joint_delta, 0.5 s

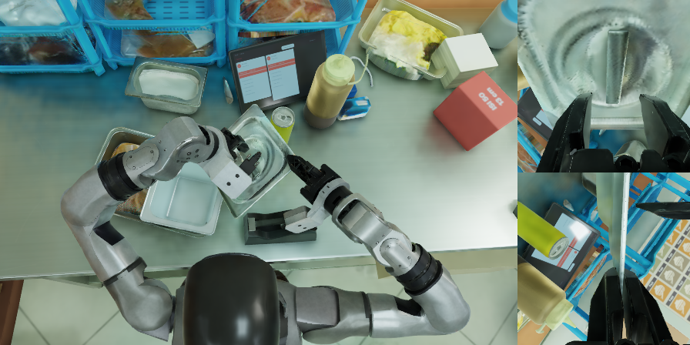R joints 10 -96 -54 -43 6 -3 41, 251 -99 244, 76 53 -39, 1 59 81, 2. L joints -114 55 -60 -3 -24 12 -82, 271 -2 214, 22 -46 -86, -49 71 -50, 35. Camera -5 5 862, 35 -7 -93, -1 -100 7

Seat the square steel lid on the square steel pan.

R499500498501498500501498 L511488491483506514527499
